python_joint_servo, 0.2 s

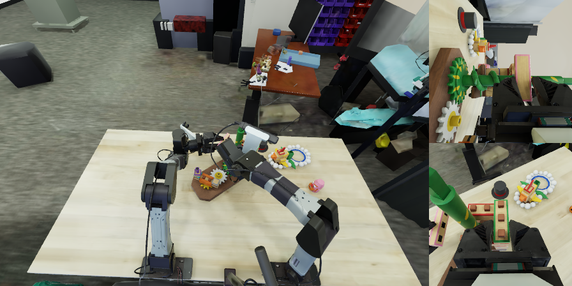R joints 42 103 96 -55 54 57, 417 -84 225, 74 -42 -52, -50 -87 0, 31. L joints -2 124 77 47 74 -90, 501 54 193, 26 -97 0, 0 0 100, 31. Camera -58 76 865, 63 1 -78, 4 -100 2
right.servo_j([0.735, 1.803, 1.682, -0.967, 0.950, 1.003])
right.gripper.move(0.031)
left.servo_j([-0.030, 2.157, 1.340, 0.815, 1.284, -1.569])
left.gripper.move(0.031)

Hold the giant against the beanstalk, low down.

right.servo_j([0.743, 1.821, 1.699, -0.967, 0.966, 1.015])
right.gripper.move(0.000)
left.gripper.move(0.000)
